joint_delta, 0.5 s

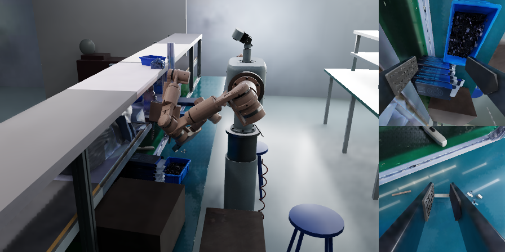R joints 137 -110 -150 -83 -11 119 78, 379 -75 52, 58 -27 -77, -43 -90 0, 26. L joints -146 -97 155 -105 -50 132 2, 407 186 212, 14 15 -98, -99 4 -13, 82. Camera 41 1769 873, 13 -93 -34, -99 -14 0

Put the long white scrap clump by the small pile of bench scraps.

R482498485472479546537498
